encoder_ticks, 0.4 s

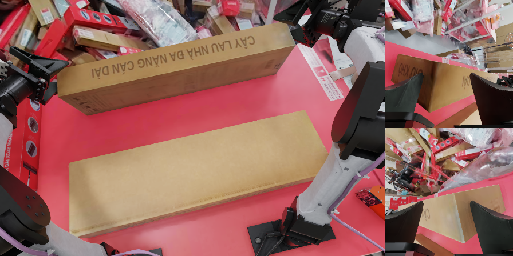R joints -30 115 92 -7 -50 32, 515 -352 207, 87 38 -31, -1 -62 -78, 87. L joints 24 108 82 -2 45 -36, 505 292 206, 86 -41 -32, 1 -61 79, 87. Camera 5 -4 701, 45 -4 -89, -21 -98 -6
1708,3354,3098,1968,1483,2415,87,2317,3273,2981,2028,2564,1636,87

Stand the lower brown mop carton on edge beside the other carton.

1656,3382,3194,1826,1451,2362,87,2385,3281,3048,1916,2603,1687,87
